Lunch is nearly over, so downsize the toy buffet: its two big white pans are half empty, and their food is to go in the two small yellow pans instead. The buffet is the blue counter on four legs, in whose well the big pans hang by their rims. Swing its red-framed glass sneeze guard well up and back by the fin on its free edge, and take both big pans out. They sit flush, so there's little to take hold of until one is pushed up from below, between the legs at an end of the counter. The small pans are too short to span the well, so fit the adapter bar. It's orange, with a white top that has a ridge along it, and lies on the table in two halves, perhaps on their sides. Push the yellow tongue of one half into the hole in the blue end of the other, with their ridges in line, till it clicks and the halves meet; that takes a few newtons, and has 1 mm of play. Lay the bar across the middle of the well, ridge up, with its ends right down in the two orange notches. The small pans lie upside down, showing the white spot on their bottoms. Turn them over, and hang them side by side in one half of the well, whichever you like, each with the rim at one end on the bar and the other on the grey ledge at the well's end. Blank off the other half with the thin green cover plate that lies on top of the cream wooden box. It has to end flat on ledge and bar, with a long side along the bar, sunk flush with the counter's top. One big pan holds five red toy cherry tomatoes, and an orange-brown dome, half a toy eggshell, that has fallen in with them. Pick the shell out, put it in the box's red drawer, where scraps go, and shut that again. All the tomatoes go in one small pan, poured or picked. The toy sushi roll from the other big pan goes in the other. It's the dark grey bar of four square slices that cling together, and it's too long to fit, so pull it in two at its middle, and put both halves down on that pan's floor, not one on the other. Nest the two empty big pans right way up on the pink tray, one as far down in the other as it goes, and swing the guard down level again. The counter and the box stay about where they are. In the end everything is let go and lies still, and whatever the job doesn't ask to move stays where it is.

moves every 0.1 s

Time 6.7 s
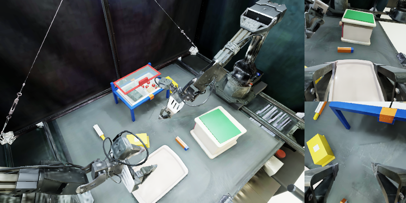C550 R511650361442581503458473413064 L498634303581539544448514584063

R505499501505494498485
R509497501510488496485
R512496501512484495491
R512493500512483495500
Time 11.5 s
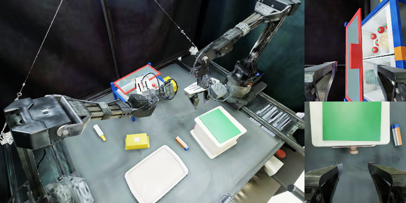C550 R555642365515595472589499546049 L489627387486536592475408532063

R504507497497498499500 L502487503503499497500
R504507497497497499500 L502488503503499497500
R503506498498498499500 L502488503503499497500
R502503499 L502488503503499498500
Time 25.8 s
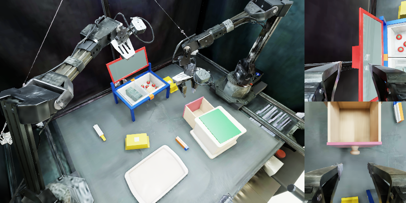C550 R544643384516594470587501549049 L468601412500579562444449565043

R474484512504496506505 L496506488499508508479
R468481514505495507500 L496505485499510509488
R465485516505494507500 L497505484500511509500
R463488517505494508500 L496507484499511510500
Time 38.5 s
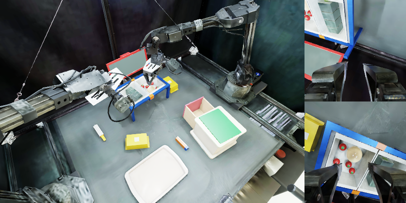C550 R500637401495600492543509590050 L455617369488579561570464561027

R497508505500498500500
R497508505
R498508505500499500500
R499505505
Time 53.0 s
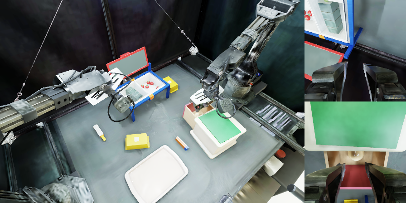C550 R556646366501600500586499550035 L455617369488579561570464561027

R490468512493500498488
R483486525488500495488
R480497527488503495488
R481501529488504495488
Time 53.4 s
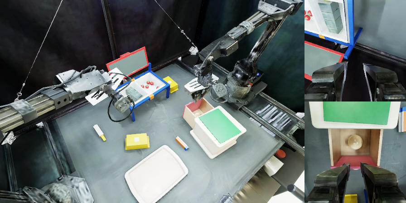C550 R551641373506599489586500551017 L455617369488579561570464561027

R482504528486501494490
R483503526488502494492
R483510525489503495494
R484518523489501495495
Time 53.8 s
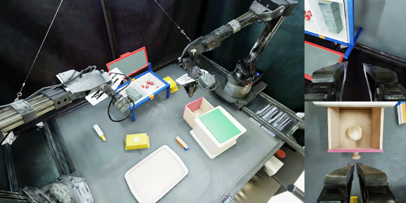C550 R546644382514596475586500551001 L455617369488579561570464561027

R487515518492501496500
R492521510496502498500
R497530500
R500531498
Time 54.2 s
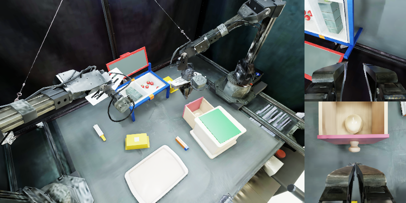C550 R543653385516594470587500549000 L455617369488579561570464561027

R510520485
R517508472
R515503475
R516500474
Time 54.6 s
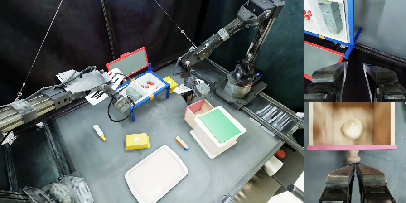C550 R547657378517594470587500549000 L455617369488579561570464561027

R517499474
R515498476
R514498478
R512498481
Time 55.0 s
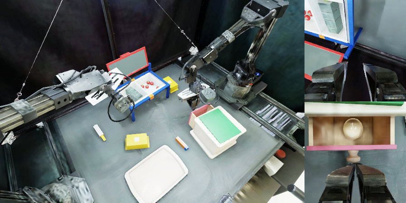C550 R552657370517594470587500549000 L455617369488579561570464561027

R511498483
R508499488
R507499491
R507499491
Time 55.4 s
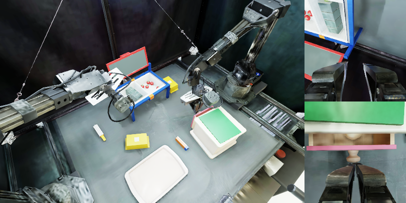C550 R554657366517594470587500549000 L455617369488579561570464561027

R508499491
R506498494
R505498494
R505498493
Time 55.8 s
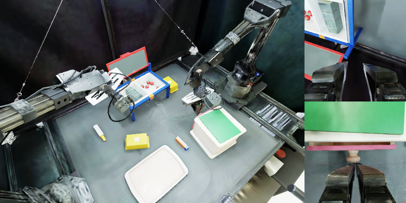C550 R555657364517594470587500549000 L455617369488579561570464561027

R507499491
R507499492
R505498495
R504499498
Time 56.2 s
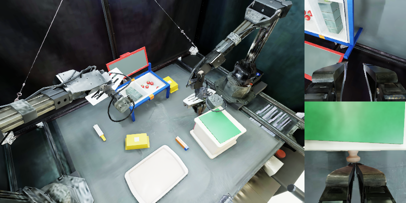C550 R556657363517594470587500549000 L455617369488579561570464561027

R503499499
R503499498
R503499498
R503499499
R503499498
R503499498
R503499498
R503499498
R503499498
R503498498
R502499499
hold
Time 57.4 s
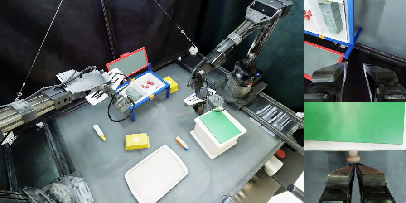C550 R556657362516594470587501549000 L455617369488579561570464561027

hold
R502500499
hold
R502500499
R502500499
R502500499
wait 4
R495491511500501501540 L512503508
R490482523501501501540 L523505517
R486479529501502501529 L530506521
R484484527504505506510 L532507523
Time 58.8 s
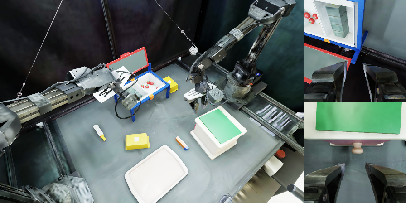C550 R556652367516594471587500549039 L462619375488579560571464561027

R487490522507506511500 L534506525
R490494518507506513500 L531505523
R494497517507506513500 L532504523
R495498518507507514500 L533505524
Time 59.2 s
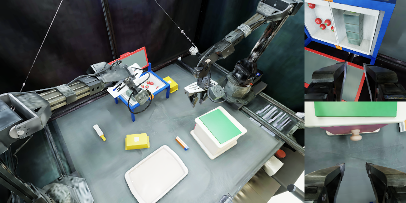C550 R554649373501597477590509542040 L472622383487579560571465561027

R495499518507506513500 L532504523
R494499519506507513500 L532504523
R495499520505507514500 L534504523
R495498518504507514500 L532504522
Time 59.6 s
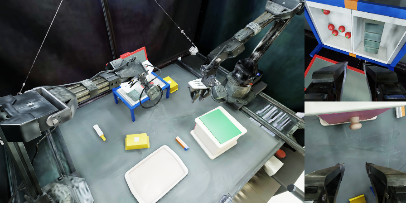C550 R553648378484597484591521535040 L483625392487579560571465561027

R495498518503507514500 L533503522
R494498519502507514500 L534502523
R494499519502507513500 L532501522
R494498519501508513500 L533501522
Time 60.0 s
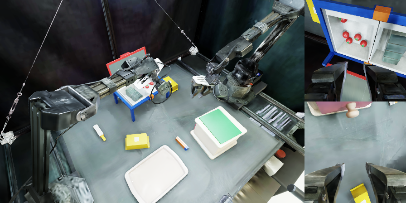C550 R552647383467593487589535528040 L493628400487579560570465562027

R494499521500509514500 L534501523
R494499519500508513500 L532500522
R492498522499510515500 L521497513
R491498526497512516500 L511493505
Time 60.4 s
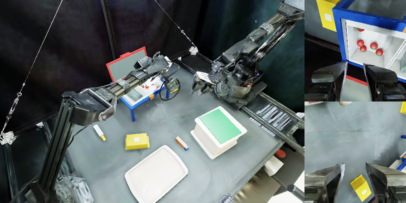C550 R551646389450586488584551517040 L502631406487579559570465562027

R488499528495514517500 L505491502
R487499529494515516500 L503490501
R485500528492516514500 L501493500
R484500528491516512500 L502495499
